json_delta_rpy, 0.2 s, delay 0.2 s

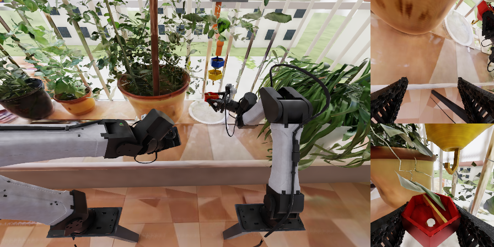R 509 -172 151, 52 85 9, 86 -51 -5, 72. L 243 43 134, 62 -28 -73, 3 -92 39, 90. Camera -89 -15 568, 70 -2 -72, -2 -100 1

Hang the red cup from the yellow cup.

{"right": {"position": {"x": -0.1, "y": 1.0, "z": 0.8}, "rotation": {"roll": 0.2, "pitch": 0.0, "yaw": 0.1}, "grip": 0.33}}
